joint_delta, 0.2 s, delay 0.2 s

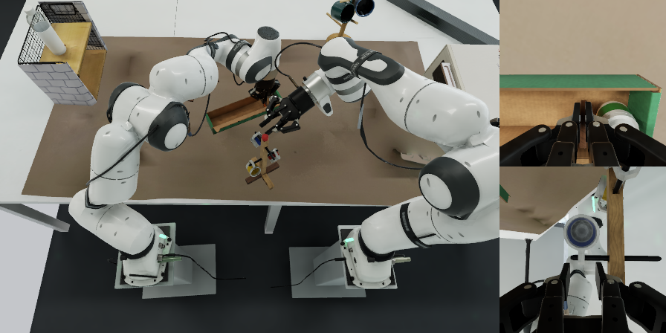R joints 20 -12 3 -136 66 98 55, 296 -25 248, -47 78 -42, -86 -51 0, 31. L joints -34 35 -12 -86 8 121 -69, 554 -29 41, 0 0 -100, 43 -90 0, 8. Camera -203 21 1079, 40 0 -92, 1 -100 0

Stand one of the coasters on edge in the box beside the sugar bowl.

R500500500500500500500501 L498500501499502501498513
